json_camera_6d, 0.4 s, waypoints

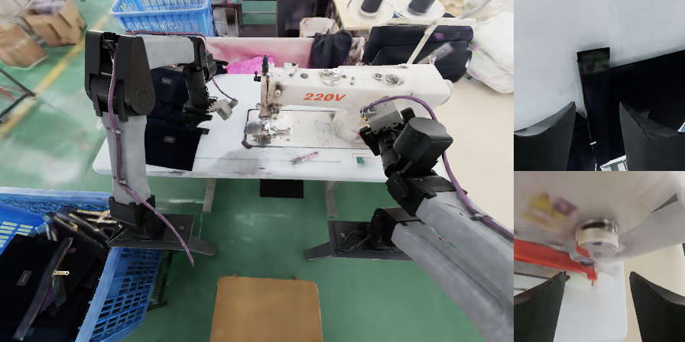R 382 -115 529, 29 -72 63, 68 -31 -66, 63. L -226 -171 688, -3 68 73, -18 72 -67, 43. Camera 558, -2 -46 -89
{"right": {"position": [0.382, -0.115, 0.529], "rotation": [-0.669, -0.628, -0.397, 0.682, -0.308, -0.663], "gripper": 0.063}, "left": {"position": [-0.226, -0.171, 0.688], "rotation": [0.983, 0.152, -0.099, -0.178, 0.719, -0.672], "gripper": 0.043}}

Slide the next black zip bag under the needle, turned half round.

{"right": {"position": [0.382, -0.115, 0.529], "rotation": [-0.669, -0.628, -0.397, 0.682, -0.308, -0.663], "gripper": 0.062}, "left": {"position": [-0.229, -0.153, 0.706], "rotation": [0.985, 0.145, -0.096, -0.172, 0.719, -0.673], "gripper": 0.043}}
